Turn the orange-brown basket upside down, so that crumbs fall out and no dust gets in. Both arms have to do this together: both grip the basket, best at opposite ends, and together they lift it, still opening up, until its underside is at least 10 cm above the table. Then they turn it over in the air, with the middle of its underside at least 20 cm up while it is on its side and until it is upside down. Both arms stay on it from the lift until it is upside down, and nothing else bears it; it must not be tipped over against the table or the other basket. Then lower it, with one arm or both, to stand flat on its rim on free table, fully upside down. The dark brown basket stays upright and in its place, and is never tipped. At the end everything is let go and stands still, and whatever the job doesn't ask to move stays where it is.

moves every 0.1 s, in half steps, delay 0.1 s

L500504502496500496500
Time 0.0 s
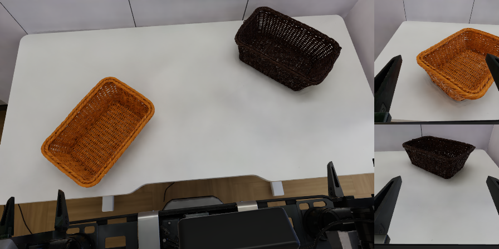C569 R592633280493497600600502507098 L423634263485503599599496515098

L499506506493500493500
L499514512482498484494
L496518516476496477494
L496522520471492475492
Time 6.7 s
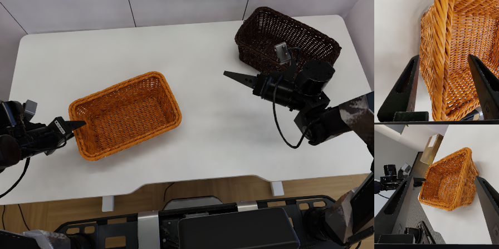C569 R526633335410511542530585542071 L426663311540575553569437536057

R443552522477480508495 L489496491516490465500
R444554516477480506495 L489500491516492464500
R444556514477480506500 L489502489516492464500
R443556510477478506500 L489504491516494464500
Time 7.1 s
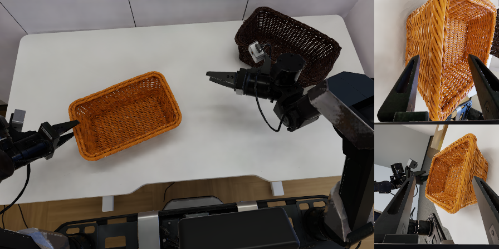C569 R515643339405512528520593532066 L425661310553555564550418529057

R443558508477478506500 L489506489516498465500
R465538504486488502500 L493508493508498479500
R468534503488488501495 L493508493508500481500
R466528500486486502495 L497500494514504479500
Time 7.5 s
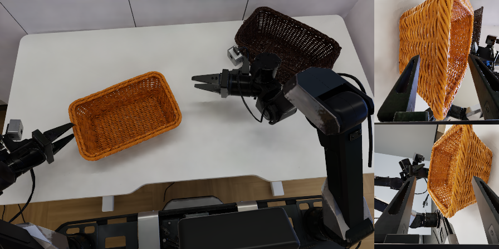C569 R507652340402512515515597521064 L423661309562537570532408520057

R462532500484486502500 L493506493510502479500
R478526498490490501500 L496506496505500487500
R480516498492492499500 L498504498503500490500
R480512498492492501500 L498502496505502490500
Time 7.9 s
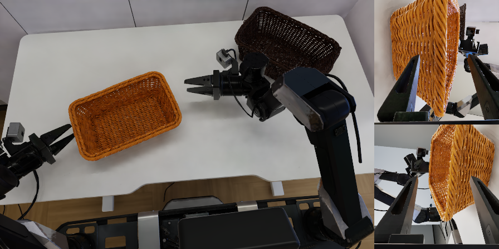C569 R502657340401512506512598514061 L423661308566525571523403512057

R478512496492490501500 L498504496505504488500
R482516496492492499500 L498504496505502490500
R484512498494494499500 L498504498505502492500
R484508496494494501500 L498502498505502492500
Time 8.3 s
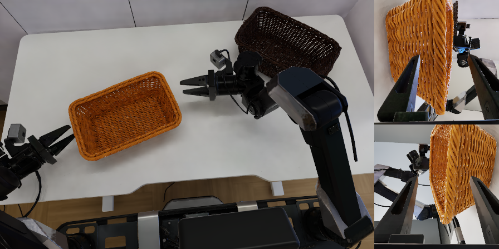C569 R499659340401512501512599509061 L423661308569517570517402508057

R484510496494494501500 L498502498503502492500
R484512496494494499500 L498502498503502492500
R490508497
R494502497
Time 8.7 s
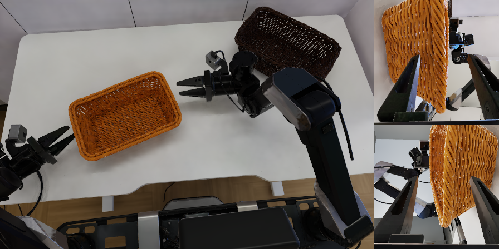C569 R496660340401511498511599506061 L422661308571512569513401504057

hold
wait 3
R491502491498496500494 L506500499500502500500
R483504486498494500494 L510502499500504500500
R478506484500494500491 L516502500500506500494
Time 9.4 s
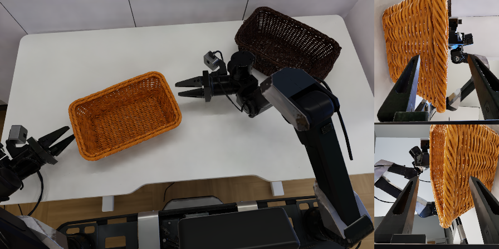C569 R495660339401511496511599506057 L422662307571512569512401505057

R476506481500494500494 L518502502500508498494
R479504486500496500495 L516502502500506500493
R485502490500496500500 L514502502500504500500
R492500495500498500488 L508500501500502502488
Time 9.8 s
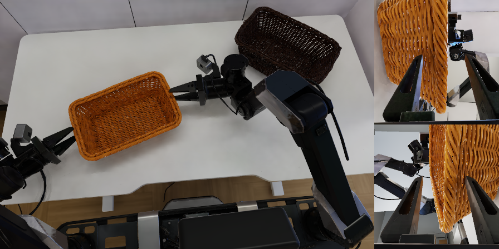C569 R491661336401511492511599506049 L425662308574511567511401504050

R498502500500500500494 L504502500500502502488
R500502500500500500488 L502502502500502500488
R500502500500502500488 L500500502502500502488
R500500502500502500488 L500500502502500502488
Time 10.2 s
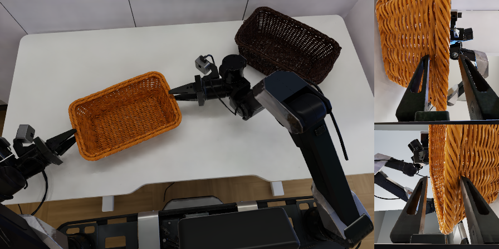C569 R490661335401511491511599506036 L426662307574512566510401506033

R500500500500500500488 L500498502502500502488
R500500500500500500488 L500498502500500500488
R500500500500500500488 L502500500500500500488
R498496500500500502489 L502500500500502500492
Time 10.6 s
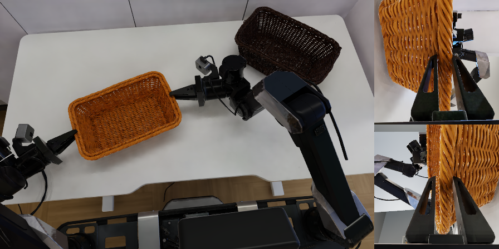C569 R491662336401512492511599505019 L426662307574512566512401505017

R498496498500500502493 L502498500500502500495
R498498498502498500495 L502498498500500498495
R498498496
R496496498 L502500498500502500506
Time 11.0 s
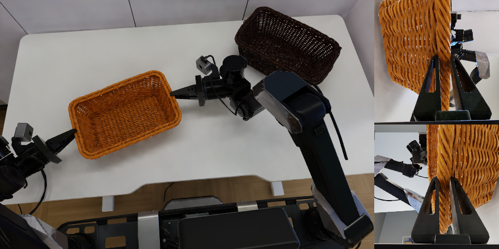C569 R491662336401512492511599505014 L425662308574512567512401504014

R490482495500498502506 L510486503498506498500
R483466492500496502500 L515468508498508498500
R479428492 L517430508502508500500
R477398487502494500500 L517402508502508500500
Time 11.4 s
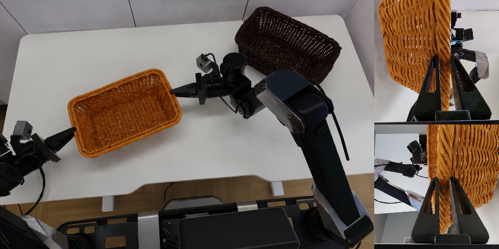C569 R491659337401512493512599503014 L426659309574513565512401507014

R477372485506492503500 L515378506506508501500
R478366484506492505500 L514374503506508501500
R476368479506492505500 L514372503504508500500
R478368480506492503500 L514372502504506498500
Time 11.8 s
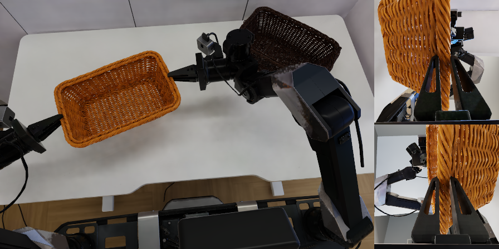C569 R490639339401512494512599502014 L426638310575513565512401507014

R478370480504492502500 L514376502504506498500
R478376478504490502500 L514380502506506501500
R478406478504490502500 L514410502504506500500
R479432476506490505500 L514436502504508500500
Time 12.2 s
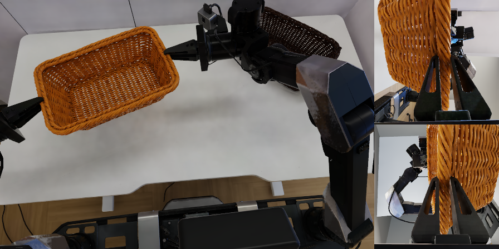C569 R490617340401513494512599503014 L425617310575513565512401506014

R481468474502490502500 L514470502502506500500
R481488474500492502500 L514488502500506498500
R481496472500490500500 L514496500500506498500
R481496472502490500500 L514498498
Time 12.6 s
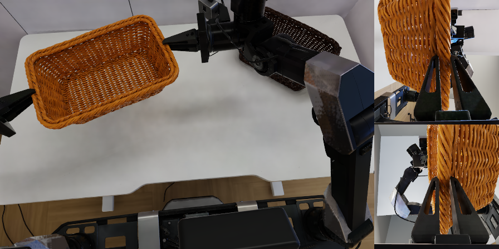C569 R490611340401512494512599503014 L425611311575513565512401506014

R479494472502490502500 L512498499
R479496472502490502500 L512498499
R479496472502490502500 L512498499
R479496472502490502500 L512498499
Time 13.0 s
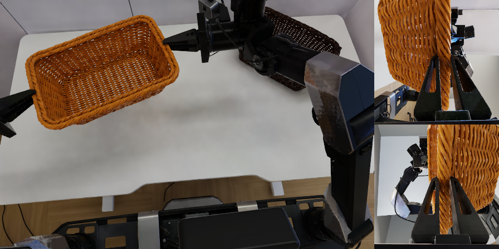C569 R490611340401512494512599503014 L426611310575513564512401506014

R479496472502490502500 L512498499
R479496472514490502500 L512498499512506505500
R479496472528488503500 L514498500521508514500
R479496472558484506500 L512496499546512535500
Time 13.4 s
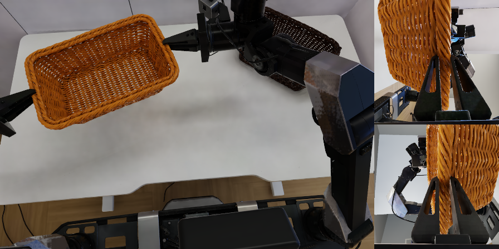C569 R490611340401512494511599510014 L426611311575513564515401501014

R479498472582482509500 L512496497563514551500
R481498472595480510500 L512496499572514558500
R481500472600480509500 L510496501578516563500
R481498474600480509500 L510496501583516565500
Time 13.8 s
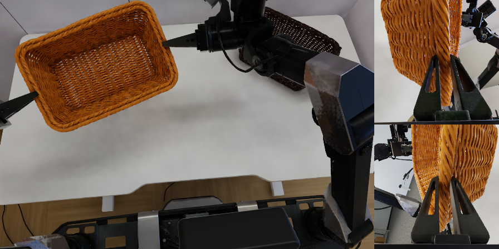C569 R490611340401511494505575566014 L426611310576513564549424458015

R483498474600480509500 L508498501580516563500
R482498476601480511500 L508496501581516565500
R482500476599480511500 L508498499578514563500
R482500476602480509500 L508496501582514563500
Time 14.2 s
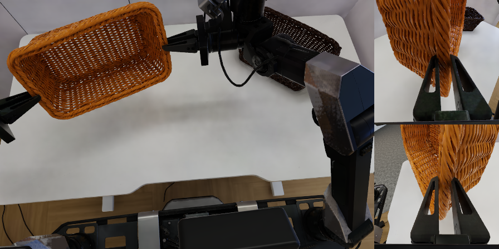C569 R489611339401512494495510599015 L426611310576513564565489425015

R482502476602480509500 L508496501581516565500
R482500476600480509500 L510496499581516565500
R483498474601480511500 L510496501580516563500
R481498474601480511500 L510496501581516565500
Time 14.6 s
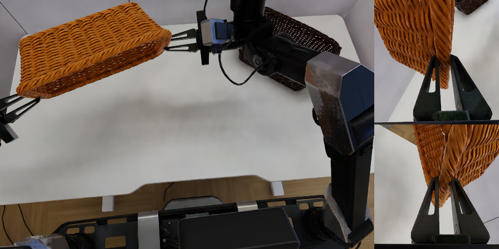C569 R490611340401512495488439579014 L426611310576512564546560434015

R479498472601478511500 L510496501580516563500
R477500469580480507500 L510498501563512549500
R477500467558482504500 L510498501546510537500
R477516467546484505500 L512514499537510530500
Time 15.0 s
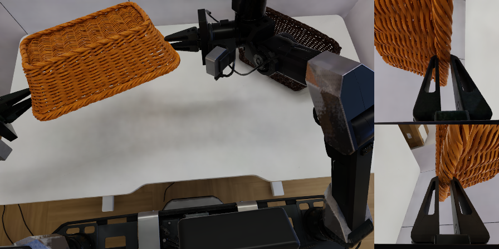C569 R490611341401512495487404525014 L426611311576512564508596473015

R475532467540484504500 L512532499531508526500
R475560467528486503500 L512556501522506518500
R475576467520486502500 L512572499517506514500
R476590465508488499500 L512580499507506507500
